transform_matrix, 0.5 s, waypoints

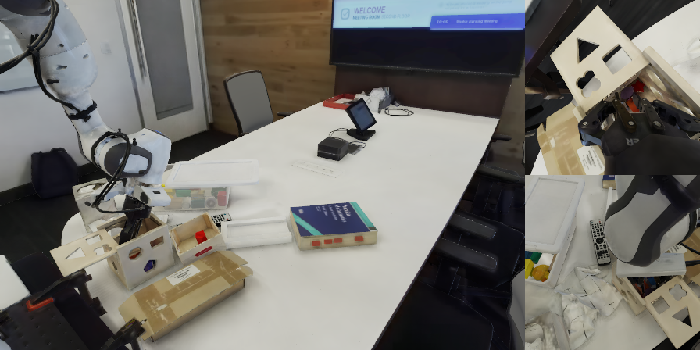R 363 224 71, -45 8 -89, 66 70 -26, 37. Camera 81 -511 643, 69 57 -45, 63 -78 -3
matrix: -0.605 0.659 -0.446 0.363 0.705 0.704 0.084 0.224 0.369 -0.264 -0.891 0.071; gripper: 0.037

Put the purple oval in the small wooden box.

matrix: -0.596 0.668 -0.444 0.365 0.711 0.697 0.095 0.225 0.373 -0.259 -0.891 0.063
